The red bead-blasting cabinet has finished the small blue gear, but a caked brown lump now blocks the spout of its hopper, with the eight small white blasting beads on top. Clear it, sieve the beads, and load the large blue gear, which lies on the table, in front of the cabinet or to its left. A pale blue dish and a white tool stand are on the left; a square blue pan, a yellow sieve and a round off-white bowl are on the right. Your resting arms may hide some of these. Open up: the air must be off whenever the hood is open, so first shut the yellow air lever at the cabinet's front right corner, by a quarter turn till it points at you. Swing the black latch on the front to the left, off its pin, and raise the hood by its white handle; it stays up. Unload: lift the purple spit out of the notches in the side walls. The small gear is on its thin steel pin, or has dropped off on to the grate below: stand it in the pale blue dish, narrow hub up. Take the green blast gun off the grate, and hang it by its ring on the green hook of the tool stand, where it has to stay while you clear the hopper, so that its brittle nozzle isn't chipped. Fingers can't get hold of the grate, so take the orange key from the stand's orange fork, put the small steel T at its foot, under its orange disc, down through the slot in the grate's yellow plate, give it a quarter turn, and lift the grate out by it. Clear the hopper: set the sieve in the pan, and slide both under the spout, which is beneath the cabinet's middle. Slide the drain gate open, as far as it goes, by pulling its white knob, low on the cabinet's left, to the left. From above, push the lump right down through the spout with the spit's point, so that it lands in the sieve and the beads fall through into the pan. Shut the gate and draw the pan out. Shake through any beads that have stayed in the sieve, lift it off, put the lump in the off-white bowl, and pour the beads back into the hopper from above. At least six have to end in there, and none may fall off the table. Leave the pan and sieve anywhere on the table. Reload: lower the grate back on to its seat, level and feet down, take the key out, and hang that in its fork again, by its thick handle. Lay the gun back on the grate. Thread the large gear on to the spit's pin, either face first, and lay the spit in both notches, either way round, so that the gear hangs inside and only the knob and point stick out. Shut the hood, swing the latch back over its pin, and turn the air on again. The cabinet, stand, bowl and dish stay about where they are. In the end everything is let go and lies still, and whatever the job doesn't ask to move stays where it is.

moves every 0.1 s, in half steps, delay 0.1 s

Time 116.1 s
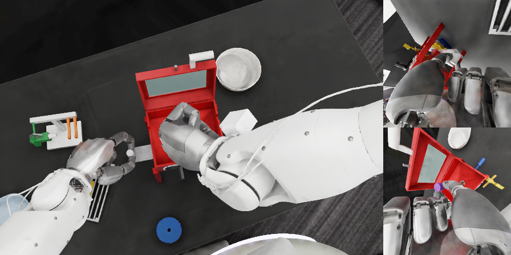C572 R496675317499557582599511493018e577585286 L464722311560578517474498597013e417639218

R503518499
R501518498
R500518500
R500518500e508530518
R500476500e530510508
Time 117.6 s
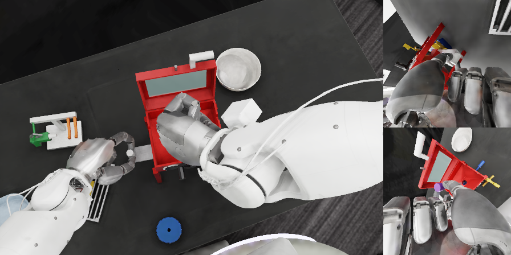C572 R496663317500558582599511493018e587584285 L464722311560578517474498597013e417639218

hold
hold
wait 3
R532476521497506505490
R564454541494512510490
R571444550494512515490
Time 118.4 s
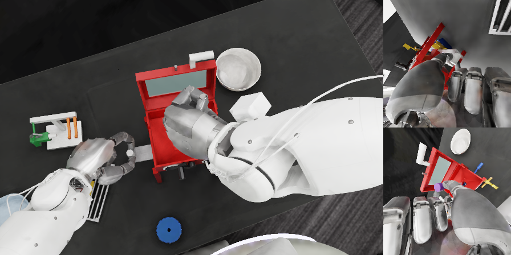C572 R503659322501560580598514488018e595584283 L464722311560578517475498597013e417639218

R572444548494512515490
R572446548495512513490
R572446548495512513490
R572444548495512513490
R572444548494512515490
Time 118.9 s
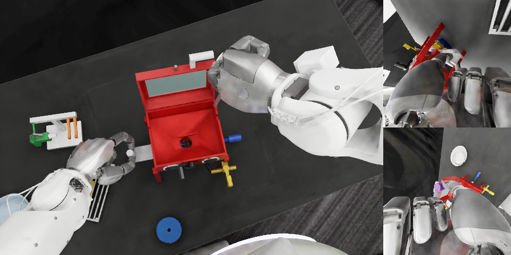C572 R523644335502564577594525476018e618587275 L464722311560578517475498597013e417639218

R570446547494512515490
R570446547495512513490
R572444548495512513490e553550484
R570446547495512513490e545554489
R541474526498508508490
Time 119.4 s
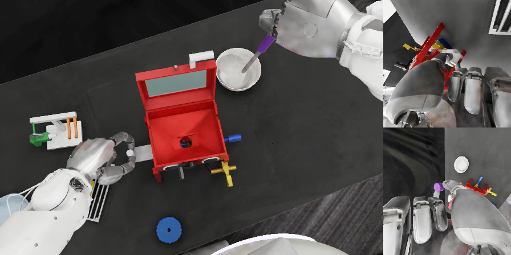C572 R543629348503569572586535464018e632595269 L464722311560578517475498597013e417639218

R509494505
hold
hold
R501506503496500502490e499502502
R498526508488502509490e498506508
R495550516478502518490e495514516
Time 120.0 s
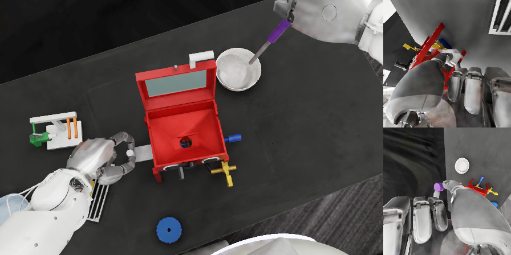C572 R544630349501572569584537461018e633599270 L464722311560578517475498597013e417639218

R498570524472506525490e495520520
R501588531463510532490e493528524
R509600537460516537490e493534528
R522610545460526542490e494540527
R539618552460534546490e495546525
